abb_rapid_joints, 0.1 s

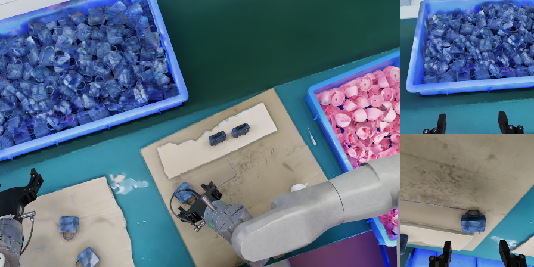R joints 47 30 -87 -122 -73 -26 77, 294 4 78, 41 21 -89, -46 89 0, 63. L joints 23 49 -14 -124 -66 46 23, 431 345 158, 78 -3 -62, -3 -100 1, 70. Camera 159 35 1098, 26 -8 -96, -30 -95 0
T_ROB_R: MoveAbsJ [46.6,30.2,-86.6,-121.6,-72.6,-25.5,77.1], vmax, fine, tool0;
T_ROB_R: g_MoveTo 63.0;
T_ROB_L: MoveAbsJ [23.2,49.1,-13.7,-124.5,-66.1,45.7,22.8], vmax, fine, tool0;
T_ROB_L: g_MoveTo 70.0;

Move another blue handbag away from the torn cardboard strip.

T_ROB_R: MoveAbsJ [46.7,29.9,-86.8,-120.7,-73.1,-25.6,76.4], vmax, fine, tool0;
T_ROB_R: g_MoveTo 64.2;
